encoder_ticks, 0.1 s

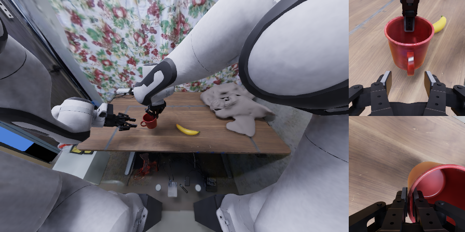R joints 27 23 13 -110 -2 133 151, 471 165 161, -3 7 -100, -42 90 7, 6. L joints -18 1 49 -150 -67 116 102, 411 299 163, 34 -74 -57, -91 -42 1, 45. Camera 9 33 641, 70 1 -72, 1 -100 0
2360,2305,2201,792,2029,3567,3769,6,1846,2061,2606,345,1289,3370,3204,45

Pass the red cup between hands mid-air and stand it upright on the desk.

2360,2305,2201,792,2029,3567,3769,0,1829,2070,2592,330,1238,3394,3219,45
